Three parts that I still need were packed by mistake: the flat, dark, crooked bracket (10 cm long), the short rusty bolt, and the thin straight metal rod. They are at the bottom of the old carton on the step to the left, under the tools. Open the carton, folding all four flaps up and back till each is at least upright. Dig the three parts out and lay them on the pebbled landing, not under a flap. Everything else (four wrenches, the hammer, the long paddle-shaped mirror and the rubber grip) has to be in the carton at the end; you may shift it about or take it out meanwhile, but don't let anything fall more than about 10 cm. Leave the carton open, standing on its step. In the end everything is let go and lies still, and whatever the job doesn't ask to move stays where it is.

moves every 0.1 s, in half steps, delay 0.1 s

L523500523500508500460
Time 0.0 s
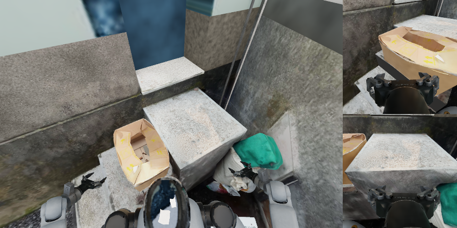C548 R605745351466559573590500543102e610707210 L374746336525560576595499469102e387709197

L546502546498516502460
L575502575498524502460e421454564
L594502592496530502460e404440588
L602508594494534504460
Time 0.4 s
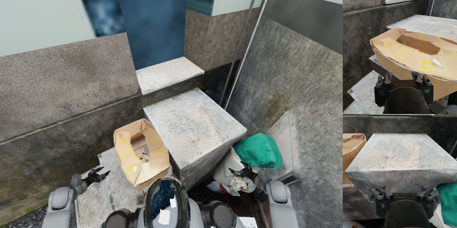C548 R605745351466559573590500543102e610707210 L385746348534561572590500457055e377705206

L596506596496532502460
L594506596496532502467
L592504598496532502481e435458653
L592504598496530502495e449460660
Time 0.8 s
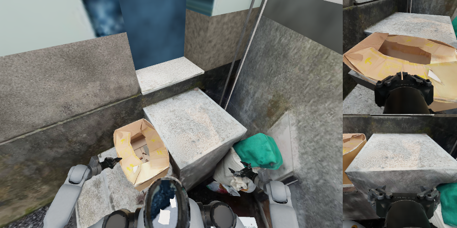C548 R605745351466559573590500543102e610707210 L406747367548564560577500437002e359698233

L588506598496530504500
L586520598496526502500
L584538596496520502500
L576568587498512502500
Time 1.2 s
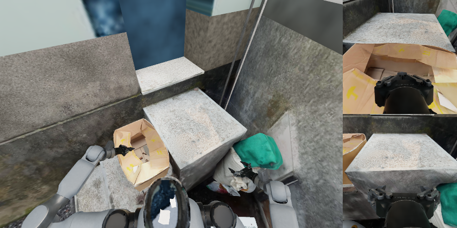C548 R605745351466559573590500543102e610707210 L426749387558566547563500422000e353692266

L570582581
L563596569
L565594567e535492613
L554560554e534484591
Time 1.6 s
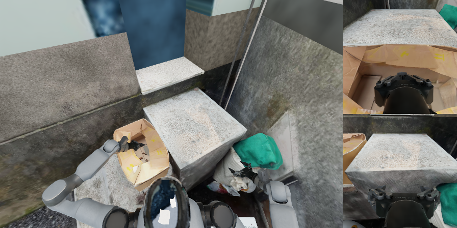C548 R605745351466559573590500543102e610707210 L441765404560566545560500420000e357691290

L542524542
L525454531
L517412513
L529382523
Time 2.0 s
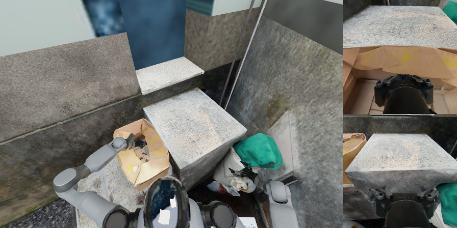C548 R605745351466559573590500543102e610707210 L449766410559568544560500420000e362688302

L545390528e517454527
L566408539e532450551
L572424549
L580452552
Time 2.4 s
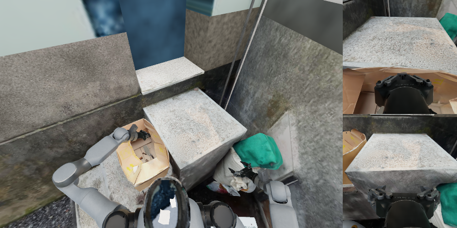C548 R605745351466559573590500543102e610707210 L459746416560567544560500420000e366680308

L589464558
L572486549e557466564
L552502538e550466546
L517508521
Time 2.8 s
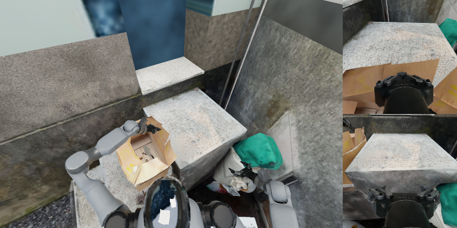C548 R605745351466559573590500543102e610707210 L475741426560566544559500420000e376675320

L504502510
L496498504
hold
hold
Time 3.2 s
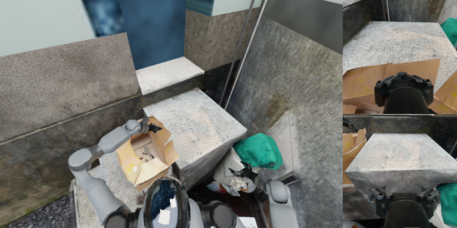C548 R605745351466559573590500543102e610707210 L476742428559567545560500420000e379672323

L478504495495506512500
L455508488491510526500
L429506489488512541500
L413510484484516549500e561402511
L405510486484518553500e579394515
